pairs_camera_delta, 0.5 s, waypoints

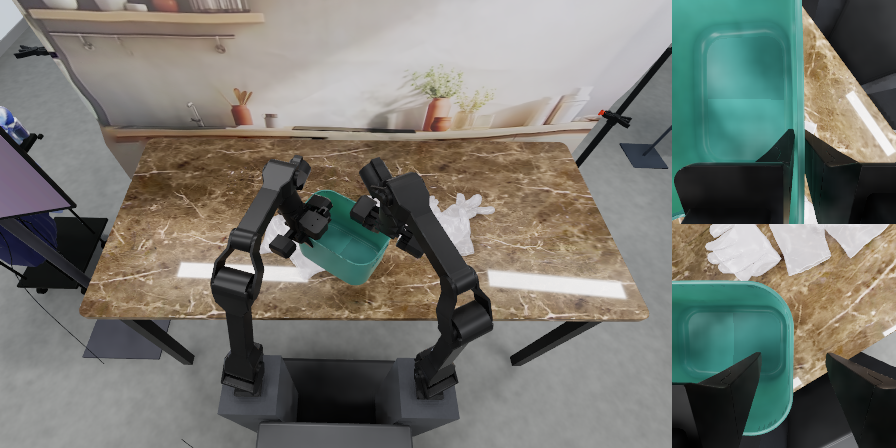R 127 30 883, 7 35 93, 82 51 -25, 50. L -65 49 949, 30 65 70, -58 70 -41, 3. Camera 984, 1 -56 -83

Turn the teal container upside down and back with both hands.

R: position x=-10 y=+40 z=+52 rotation rx=-19.7 ry=-12.6 rz=+6.7 grip=+1 | L: position x=+0 y=+0 z=+0 grip=-3
